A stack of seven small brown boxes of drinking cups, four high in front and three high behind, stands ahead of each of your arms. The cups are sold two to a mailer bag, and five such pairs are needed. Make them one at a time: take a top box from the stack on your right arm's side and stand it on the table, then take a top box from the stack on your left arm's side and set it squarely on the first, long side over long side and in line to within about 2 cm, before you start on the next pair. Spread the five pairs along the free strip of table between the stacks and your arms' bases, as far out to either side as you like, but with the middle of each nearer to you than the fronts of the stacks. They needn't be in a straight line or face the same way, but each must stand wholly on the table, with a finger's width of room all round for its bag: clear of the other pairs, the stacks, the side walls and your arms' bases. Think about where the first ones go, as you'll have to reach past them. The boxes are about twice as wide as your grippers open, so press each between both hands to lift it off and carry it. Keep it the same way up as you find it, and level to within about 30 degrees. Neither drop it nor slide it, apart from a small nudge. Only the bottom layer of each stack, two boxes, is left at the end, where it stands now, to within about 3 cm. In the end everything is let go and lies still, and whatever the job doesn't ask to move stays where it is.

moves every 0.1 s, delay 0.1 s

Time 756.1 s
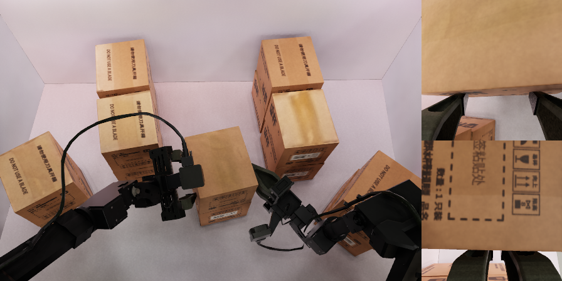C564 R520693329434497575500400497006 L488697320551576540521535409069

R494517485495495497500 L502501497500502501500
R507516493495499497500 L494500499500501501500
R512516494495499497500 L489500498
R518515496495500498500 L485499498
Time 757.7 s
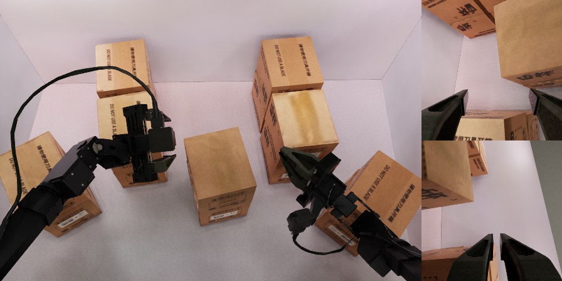C564 R537670330435508575507402517006 L478675337555570545514546412069

R545499551486502496500 L523492547505503499500
R548502554485501495500 L527496547506503499500
R549507556485500496500 L531502546506503499500
R550512558485499496500 L534507546506503499500
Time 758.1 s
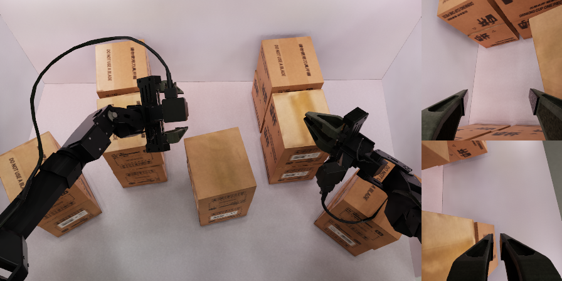C564 R551664347436520574505405530006 L485673352557567547512550414069

R548520558484498496500 L535511545507503499500
R546525558484497497500 L535514545507503500500
R541533557484496498500 L535518543507502500500
R538537556485496498500 L536519542507502500500
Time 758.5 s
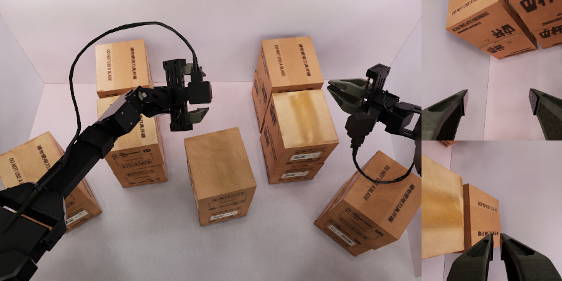C564 R567667370435536567500412547006 L498679369560563550509556418069

R531544554485495499500 L537521541507502499500
R526547552485494500500 L538522539508502499500
R516550546486492502500 L537520537508501499500
R509551542487491504500 L535521535508501499500
